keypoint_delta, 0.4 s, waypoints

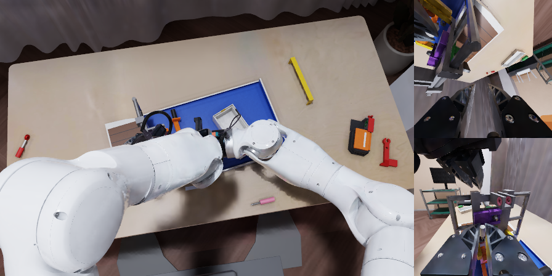R -106 868 261, -98 18 -5, -5 1 100, 9. L -201 790 234, -70 67 25, -46 -15 -88, 22. Camera 999, 0 95 32, 100 0 0

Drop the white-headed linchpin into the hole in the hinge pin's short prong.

R498506498499500509500500491 L500500500500500500500500500
